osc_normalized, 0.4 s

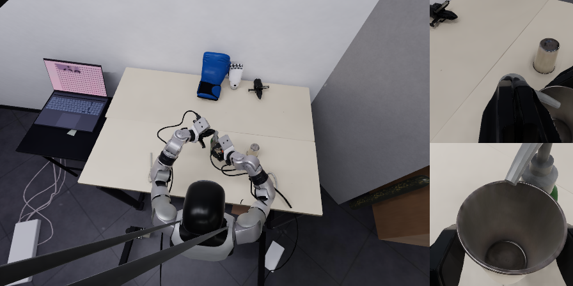R 356 -5 162, 58 60 -55, 68 -73 -8, 58. L 399 21 233, 52 -74 -43, -83 -55 -7, 0. Camera -96 -24 1053, 47 3 -88, 11 -99 2

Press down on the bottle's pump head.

[0.005, -0.010, 0.003, -0.004, 0.006, -0.013, 0.57, -0.003, 0.006, -0.114, 0.018, 0.051, 0.012, 1.00]
